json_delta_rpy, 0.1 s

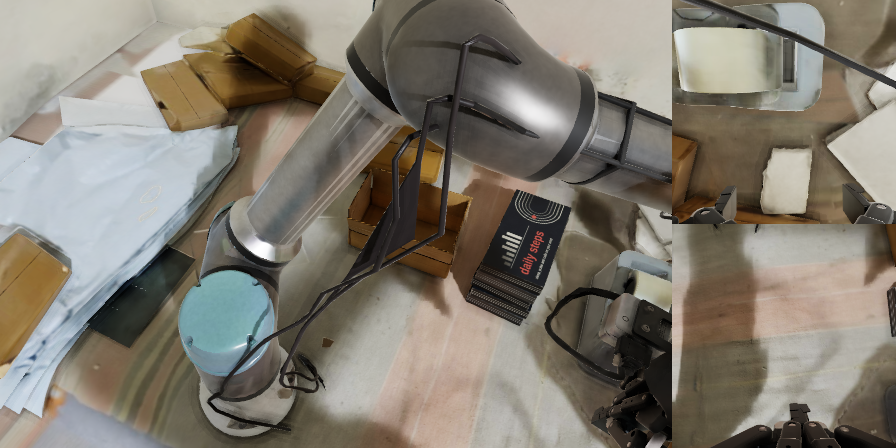R 207 -90 207, 0 14 -99, 98 17 2, 1. L 610 -165 137, 6 -26 -96, 96 28 -2, 87. Camera -117 -1 702, 49 47 -73, 69 -72 0

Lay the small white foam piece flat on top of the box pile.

{"right": {"position": {"x": 0.2, "y": -0.3, "z": 0.0}, "grip": 0.00}, "left": {"position": {"x": 1.5, "y": -5.6, "z": -7.2}}}
